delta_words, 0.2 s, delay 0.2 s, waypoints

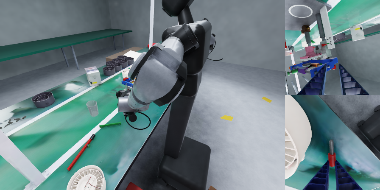R 433 611 1327, -14 99 -4, 26 0 -97, 14. L -112 449 692, -25 40 88, -96 -19 -19, 28. Camera 644, 0 56 83, 100 0 0

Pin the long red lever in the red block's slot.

R left 28 up 41 near 31 tipnear 1 ccw 12 tipleft 3 close 14 L left 25 down 19 near 11 tipnear 17 ccw 2 tipright 3 open 5
